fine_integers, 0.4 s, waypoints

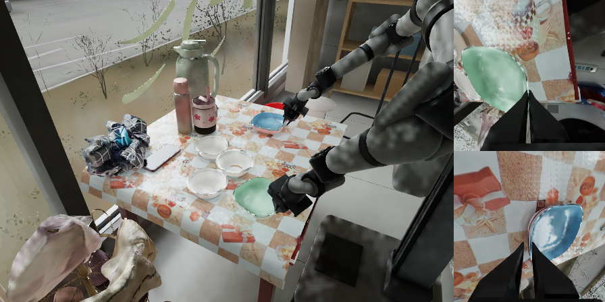R 442 -242 51, 36 4 -93, 93 3 36, 14. L 281 268 73, 32 -11 -94, -88 32 -34, 1. Camera 130 821 673, 40 -71 -58, -87 -49 0
44184,-24151,5114,19980,20702,4068,1387,28077,26823,7346,-16639,23839,-4181,124

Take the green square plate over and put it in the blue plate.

42906,-24693,9531,19940,20714,4022,3448,28060,26821,7344,-16635,23840,-4184,0
